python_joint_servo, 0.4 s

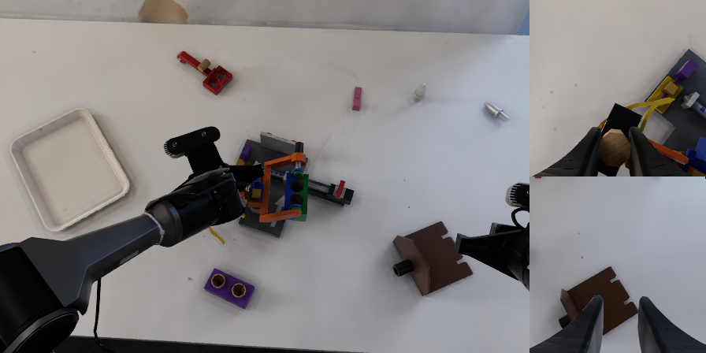R joints -10 48 -46 -2 55 1, 224 -316 250, 61 -8 -79, -11 -99 2, 23. L joints -47 101 -65 36 49 -90, 340 112 117, 47 18 -86, 39 -92 2, 19. Camera -1 -14 873, 43 4 -90, 6 -100 -2
right.servo_j([-0.169, 0.839, -0.795, -0.027, 0.955, 0.022])
right.gripper.move(0.023)
left.servo_j([-0.814, 1.769, -1.139, 0.635, 0.863, -1.579])
left.gripper.move(0.019)

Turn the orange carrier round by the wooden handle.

right.gripper.move(0.022)
left.servo_j([-0.822, 1.764, -1.131, 0.626, 0.871, -1.582])
left.gripper.move(0.015)
